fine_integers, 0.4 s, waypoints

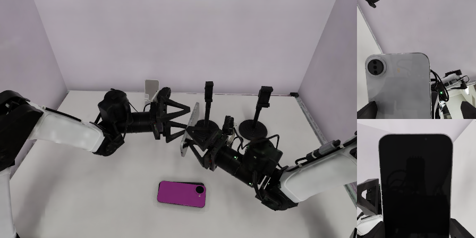R 269 -27 220, 59 80 7, 24 -9 -97, 71. L 305 -10 250, 2 -100 7, -29 6 95, 93. Camera -170 4 676, 75 1 -67, 2 -100 1
26886,-2725,21965,-15112,2950,-7107,7098,30502,-983,25008,14887,-2044,2547,9333

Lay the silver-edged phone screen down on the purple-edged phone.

26865,-2740,21926,-15164,2981,-7055,4958,31158,-1766,23232,15222,-1684,2305,9440
